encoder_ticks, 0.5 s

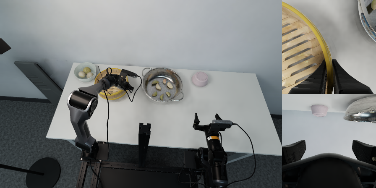R joints -1 2 -1 2 17 -4, 186 -297 187, 97 1 -25, -3 100 -4, 99. L joints -19 103 -61 -15 26 15, 394 158 91, 41 -20 -89, -37 -93 4, 7. Camera -188 26 981, 52 3 -86, 8 -100 1
2036,2075,2041,2065,2238,2005,99,1837,3215,1351,1878,2347,2218,7

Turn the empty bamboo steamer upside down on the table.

2037,2134,1986,2086,2258,2015,98,1844,3197,1349,1833,2362,2213,0
